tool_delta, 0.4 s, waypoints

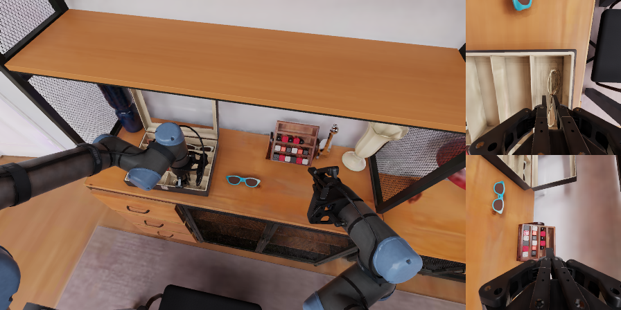R 238 590 317, -22 44 87, 6 -88 46, 0. L -181 809 390, 0 100 0, -14 0 -99, 13. Camera 855, 0 85 53, 100 0 0

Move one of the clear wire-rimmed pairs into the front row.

R500500500500500500499 L500501501500500500512
